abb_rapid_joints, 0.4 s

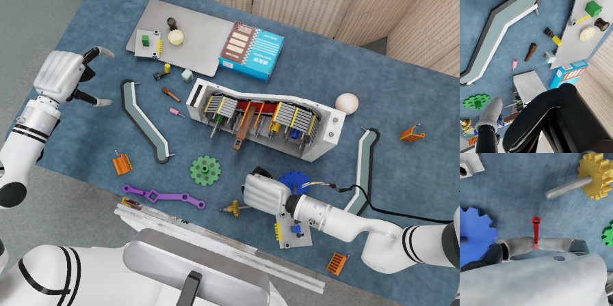R joints 59 -89 -20 -85 -108 59 -56, 256 -52 45, 40 10 -91, -23 97 1, 2, tips 4 103 111, -7 111 141, -14 81 85, -30 80 74, -46 82 66. L joints -8 -69 -3 -99 79 84 8, 346 371 188, 45 -56 -69, 88 16 45, 95, tips 12 70 143, 24 157 146, 22 86 74, 40 82 70, 57 84 62. Camera 138 -5 751, 24 8 -97, 33 -94 1
T_ROB_R: MoveAbsJ [58.8,-89.4,-20.0,-85.0,-107.5,59.2,-55.6], vmax, fine, tool0;
T_ROB_R: g_MoveTo 2.5;
T_ROB_R: Set_thumb [3.9,102.6,111.1];
T_ROB_R: Set_index [-7.4,110.5,140.8];
T_ROB_R: Set_middle [-13.6,80.8,85.4];
T_ROB_R: Set_ring [-29.8,80.4,74.2];
T_ROB_R: Set_little [-46.5,81.8,66.5];
T_ROB_L: MoveAbsJ [-8.1,-68.9,-3.2,-98.6,78.8,83.7,8.0], vmax, fine, tool0;
T_ROB_L: g_MoveTo 95.0;
T_ROB_L: Set_thumb [11.7,70.1,142.8];
T_ROB_L: Set_index [23.8,156.9,146.2];
T_ROB_L: Set_middle [21.6,86.0,73.6];
T_ROB_L: Set_ring [40.4,81.7,69.7];
T_ROB_L: Set_little [56.8,83.9,61.7];

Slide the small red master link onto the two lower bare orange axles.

T_ROB_R: MoveAbsJ [59.4,-78.5,-24.6,-90.4,-111.3,63.5,-47.2], vmax, fine, tool0;
T_ROB_R: g_MoveTo 0.0;
T_ROB_R: Set_thumb [3.9,102.6,111.2];
